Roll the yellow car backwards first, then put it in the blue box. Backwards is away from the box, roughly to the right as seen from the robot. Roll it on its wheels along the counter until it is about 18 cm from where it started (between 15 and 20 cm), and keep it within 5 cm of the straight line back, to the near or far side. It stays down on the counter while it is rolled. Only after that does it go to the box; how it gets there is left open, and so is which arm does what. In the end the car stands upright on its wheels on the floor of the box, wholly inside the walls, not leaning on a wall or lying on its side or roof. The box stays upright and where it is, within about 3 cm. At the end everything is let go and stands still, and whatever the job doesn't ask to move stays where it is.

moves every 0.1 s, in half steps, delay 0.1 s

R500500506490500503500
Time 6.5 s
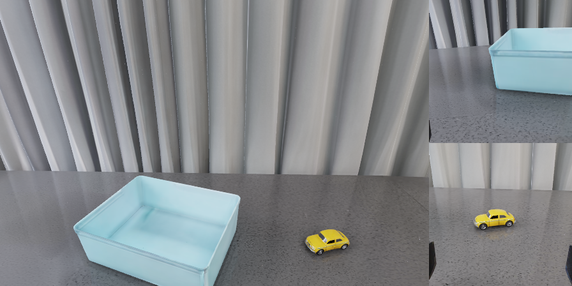C522 R570587297503506600600500497099 L425587293510507599599502490100

R497502514480500508500
R494500528462500516492
R492494542452500523492
R490494558443504529492
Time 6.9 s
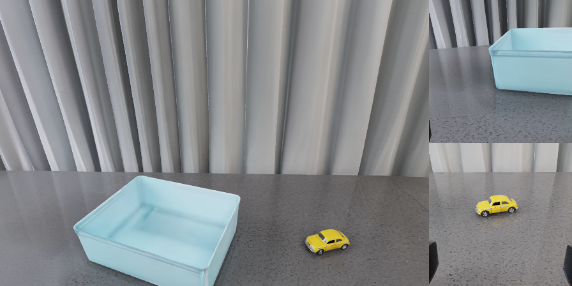C522 R569588299502521598600505497094 L425587293510507599599502490100

R488496570439508534495
R485500584439518536494
R484504592437524535500
R487506604441536530493
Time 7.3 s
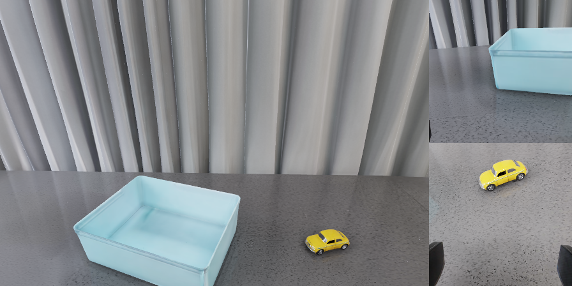C522 R567588311499553585597521488085 L425587293510507599599502490100

R489508610444544527495
R490510613453554519494
R492512612459562513495
R495512611470570506493
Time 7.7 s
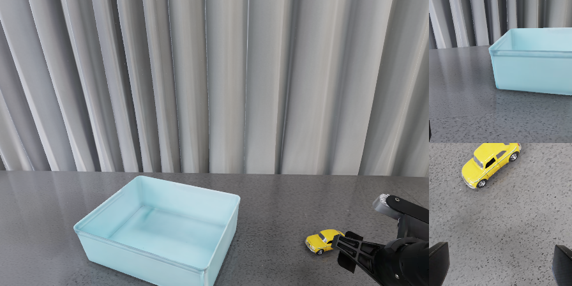C522 R563592331506578562586528457077 L425587293510507599599502490100

R499510606478576501495
R504508597491578497500
R511502589499578491500
R518494570504570489500
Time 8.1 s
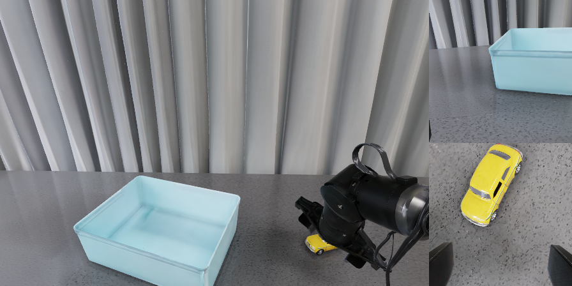C522 R558598352523586546560524424072 L425587293510507599599502490100

R524484553509562486500
R527472533509546486500
R531464521509532486500
R533452503505520485500
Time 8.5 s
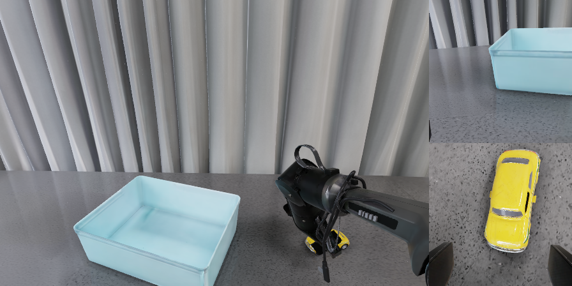C522 R556605364536585538536525410072 L425587293510507599599502490100

R536446489505512485500
R536442481503508484500
R536440477503508486500
R536440477503508486500
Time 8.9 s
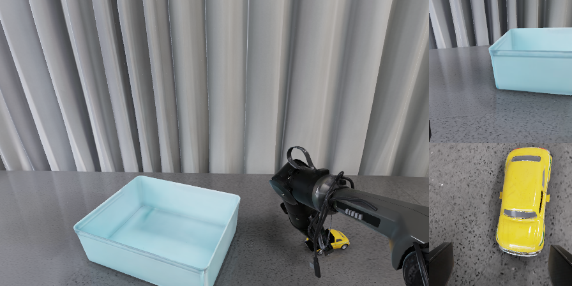C522 R555606367537585538534526410072 L425587293510507599599502490100

R536440477503508486500
R531446479504508489500
R522460485503506492500
R514478490500504494500
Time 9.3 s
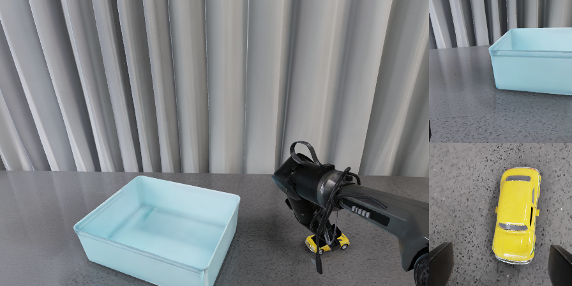C522 R558601365542582539533526409072 L425587293510507599599502490100

R506494494
R503500497
hold
hold
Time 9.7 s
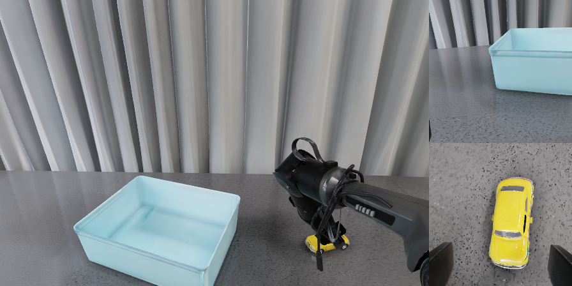C522 R560599364544581538532525409072 L425587293510507599599502490100

R511520504496504499500
R522538510491508497500
R534560516487512495500
R548578519484516492500
R547574517486514493500
R541564515489512494500
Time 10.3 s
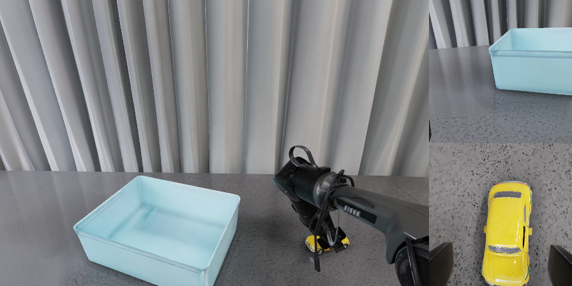C522 R564607367548582531528519406072 L425587293510507599599502490100

R530544511494506498500
R523530508
R513518505500502500460
R508514503498502499460
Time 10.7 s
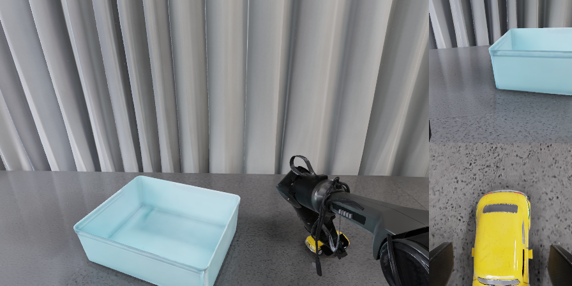C522 R568613368550582527525516405064 L425587293510507599599502490100

R506512500498502499460
R504512499498500499460
R504512499498500499460
R504512499497500501460
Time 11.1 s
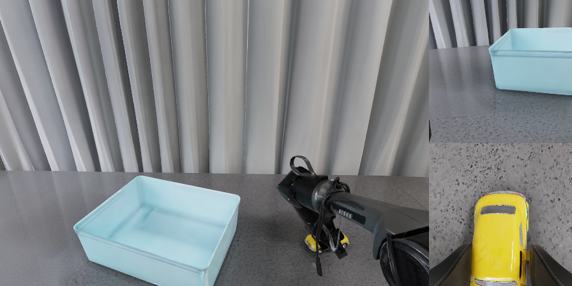C522 R569613369550582527525516405043 L425587293510507599599502490100

R504516499
R503520499
R515518501
R525518502496502501490
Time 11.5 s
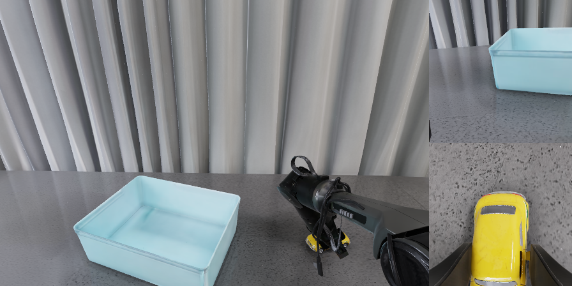C522 R570613369551582527524517404043 L425587293510507599599502490100

R549518507496504501490
R564518510
R581516516496504501490
R591516519496504501490
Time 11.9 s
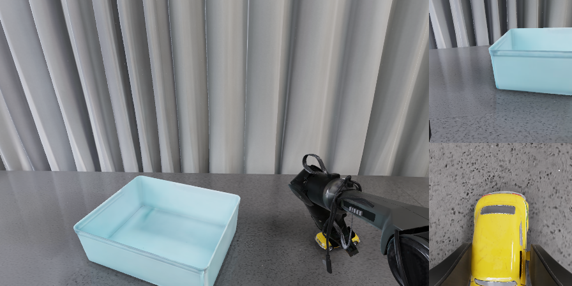C522 R578613371551582526522517404043 L425587293510507599599502490100

R595516521
R593516520
R591516519
R588516521
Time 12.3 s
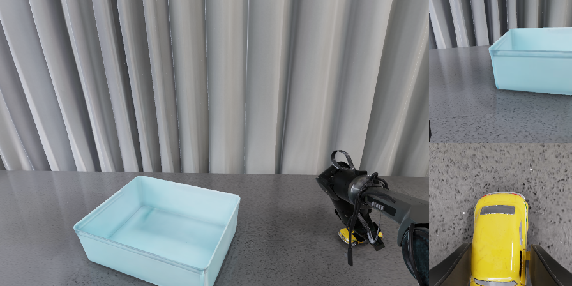C522 R594613374553581525520516403043 L425587293510507599599502490100

R582514520
R576514520
R556516516497496503490
R540516512499496504490
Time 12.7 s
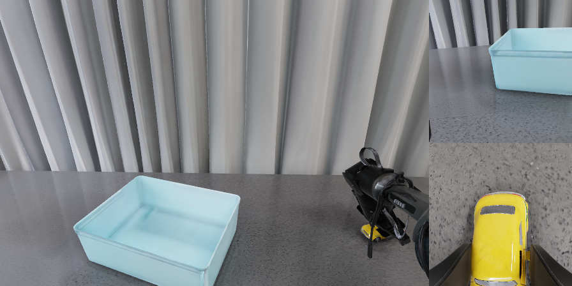C522 R609613377553581524520516403043 L425587293510507599599502490100

R516512508498496506490
R502508505498496506490
R494508504498496506490
R489508502498498506490
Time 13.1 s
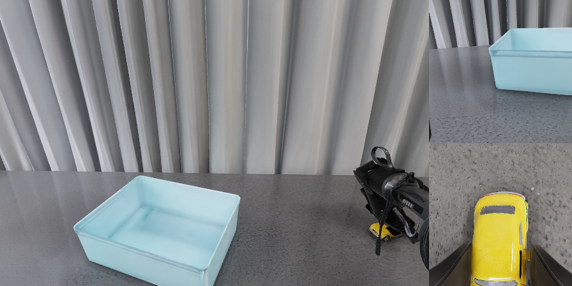C522 R615613378553581524520515403043 L425587293510507599599502490100

R489508502498498506490
R489508502500498506490
R487508502500498506490
R487508502
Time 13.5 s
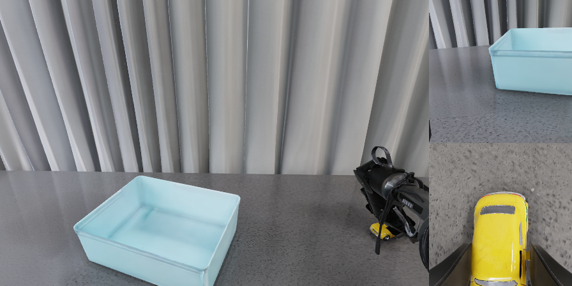C522 R615613378553581523520515403043 L425587293510507599599502490100

R489508502
R489508502
R489508502
R490508503
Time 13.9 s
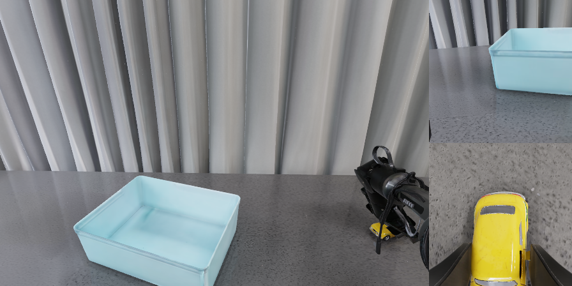C522 R615613378553582524520515403043 L425587293510507599599502490100

R480488502
R470468500
R449432499499486502490
R434394500503476499490
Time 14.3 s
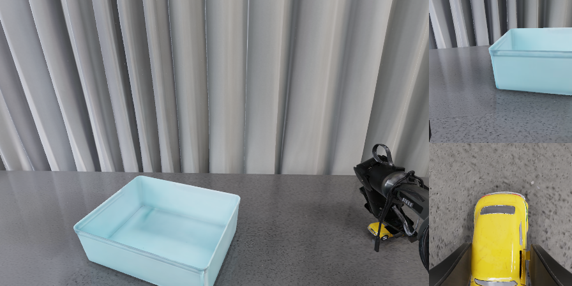C522 R612613378550583522520514403043 L425587293510507599599502490100

R418360503506456496490
R409336504510440495490
R395340503510430495490
R384356499510426495490
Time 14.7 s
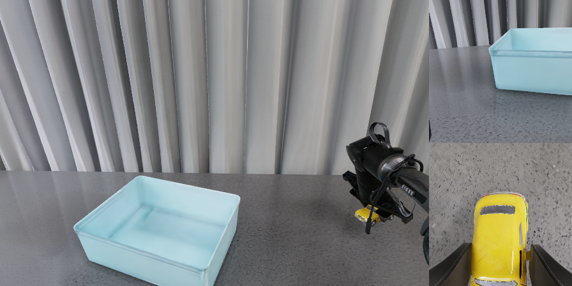C522 R598597378543585532543512411043 L425587293510507599599502490100

R367384498508426496490
R356402498510426497490
R348426497510424497490
R342438497511424500490
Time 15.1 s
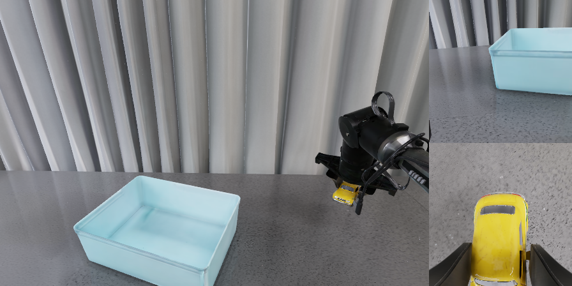C522 R577583377527585545576511435043 L425587293510507599599502490100

R336450501513424500490
R333456505514424503490
R333458505516424503490
R331458504515424505490
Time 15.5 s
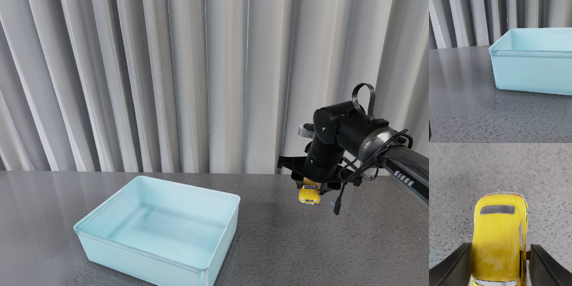C522 R551581374506587550596509472043 L425587293510507599599502490100

R330456506516426508490
R328458507516426508490
R325464502520426509490
R324464499525426513490
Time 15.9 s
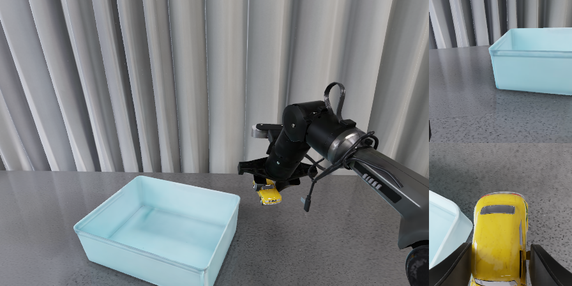C522 R526580373485586549599509514043 L425587293510507599599502490100

R322460499530426517490
R320452500533428520490
R320458500532426522490
R322468499532426522490
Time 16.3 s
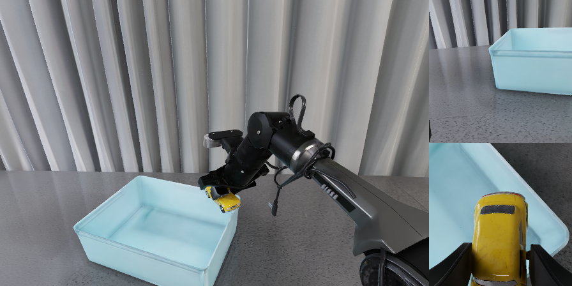C522 R499583372464583543584509554043 L425587293510507599599502490100

R343502495521446518490
R362534489509468516490
R400558490500488513490
R429568492494496511490
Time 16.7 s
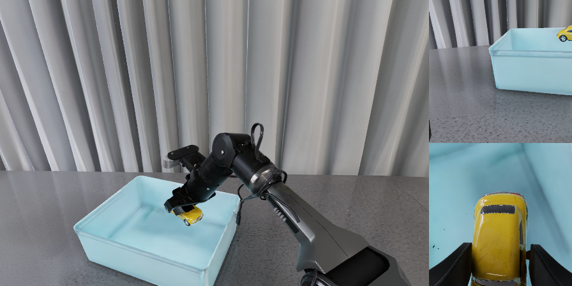C522 R478595371452581533564507577043 L425587293510507599599502490100

R455550501497502509490
R471532509497504509490
R477508511499504510490
R478494509500504511490
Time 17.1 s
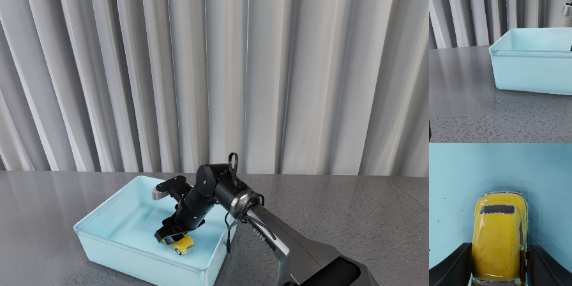C522 R473611369455585526563509577043 L425587293510507599599502490100

R484500503497504509490
R489506500497504508490
R490510499497502508490
R490514499497502508490
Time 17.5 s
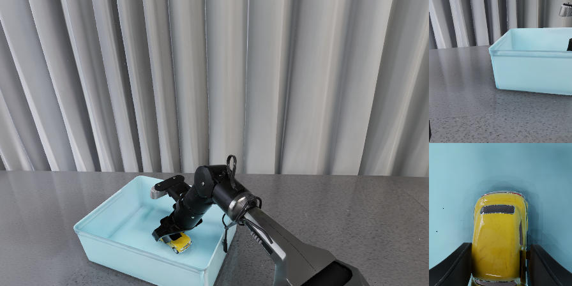C522 R472611370454584528563509577043 L425587293510507599599502490100

R492512499495502507490
R495512496494502504490
R496512494494502504490
R495512496494502504490
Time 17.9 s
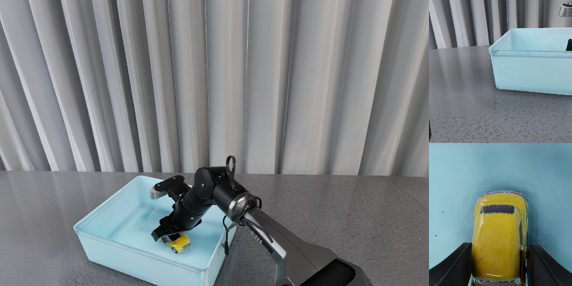C522 R471612370453583529564509577043 L425587293510507599599502490100

R494512494494502504490
R496512494494502504490
R496512494494500504490
R495512496494500504490
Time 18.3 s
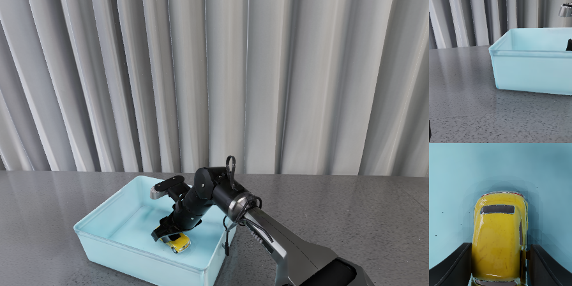C522 R471612370453583529564509576043 L425587293510507599599502490100

R495512496494500504490
R499506497497500503535
R500500500500500500535
R500478500503500503529
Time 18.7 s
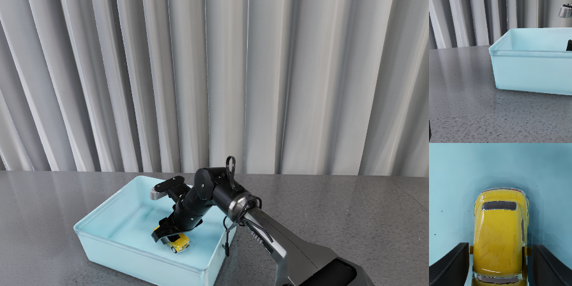C522 R472613370454584528564509577058 L425587293510507599599502490100

R500500500500500500509
R500500500500500500500
R496494499
R496494499
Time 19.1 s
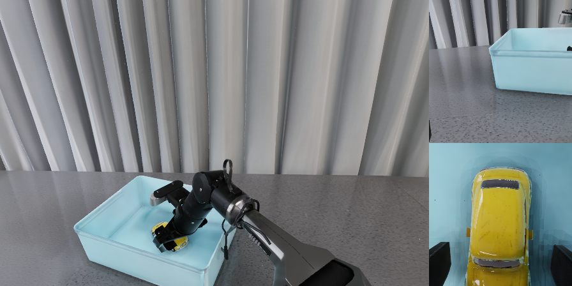C522 R472615370457586528562506578076 L425587293510507599599502490100

R494492498498502506500
R494492498497502508500
R494474498499502508500
R494454498502502511500
R496418501507502515500
R494382500512502519500
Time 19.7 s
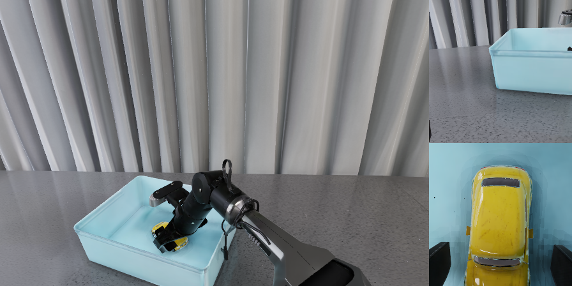C522 R473615369458586528562505578076 L425587293510507599599502490100

R490344505521502524500
R485316505529502532500
R483314507531502532500
R483324507531502532500
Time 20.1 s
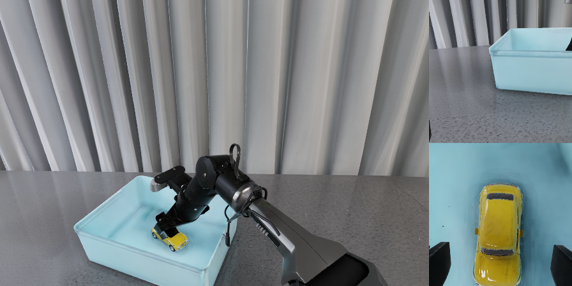C522 R474602369454583533562503579076 L425587293510507599599502490100

R483354507525502530500
R483374505522502527500
R483396505519502526500
R484412503515500522500
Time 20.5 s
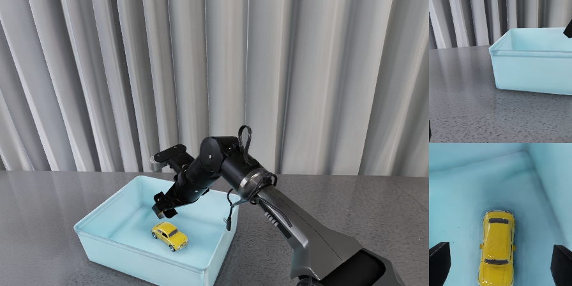C522 R473589370450577539562500579076 L425587293510507599599502490100

R486422504514500522500
R486428504512502521500
R486430504512502519500
R485430505512502519500
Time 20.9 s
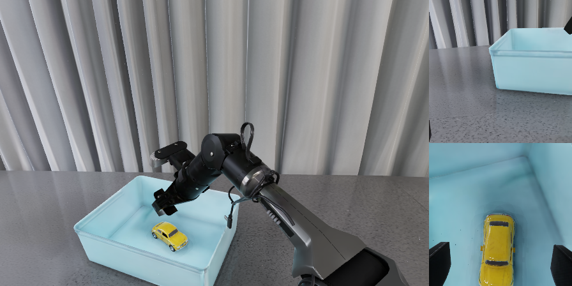C522 R473587370449576540562500579076 L425587293510507599599502490100

R488440504511500517500
R490458503509500512500
R495476502504500506500
R497492501
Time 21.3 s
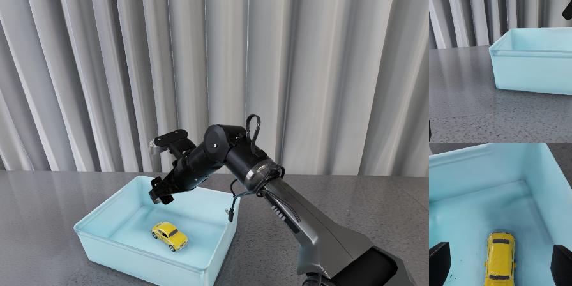C522 R471579371443570544562501579076 L425587293510507599599502490100

hold
R501516498
R501518498
R500514500
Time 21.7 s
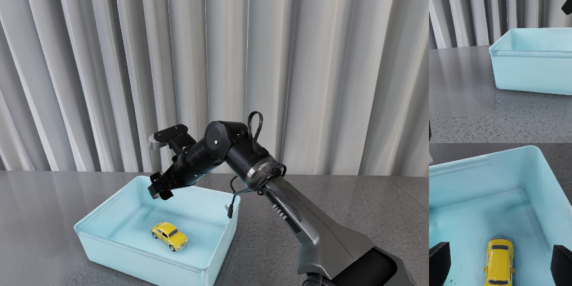C522 R471577371443568545562500579076 L425587293510507599599502490100

R500510500
R500506500
hold
R500494500
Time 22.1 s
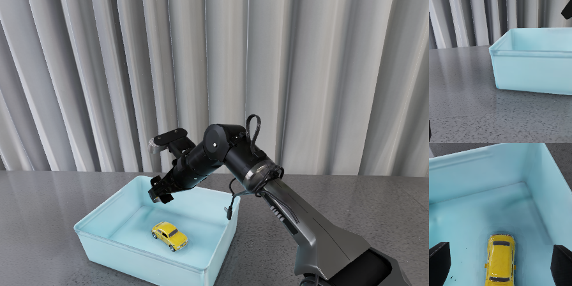C522 R471580371443570543562501579076 L425587293510507599599502490100

R500496500
R500496500
R502496501
R502496501
hold
R500494500
R500494500
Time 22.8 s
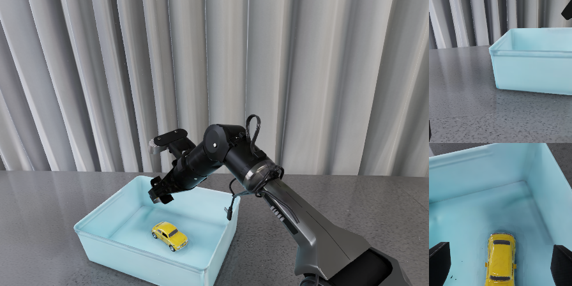C522 R471580371443570543562501579076 L425587293510507599599502490100

R499496502
hold
hold
hold
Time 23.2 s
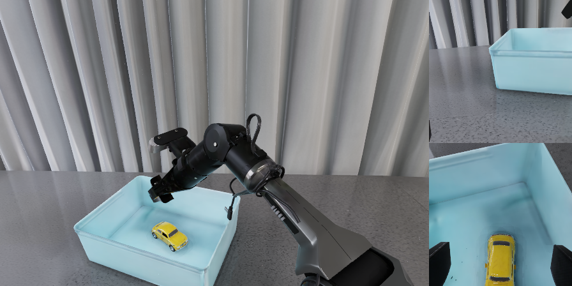C522 R471579371443570544562501579076 L425587293510507599599502490100

hold
hold
hold
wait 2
R500504500
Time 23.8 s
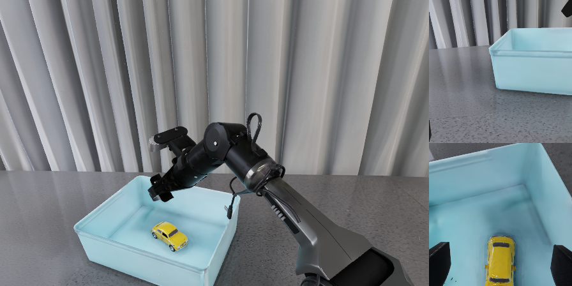C522 R471578371443569544562501579076 L425587293510507599599502490100

R500504500
R500504500
R501504498
R501504498
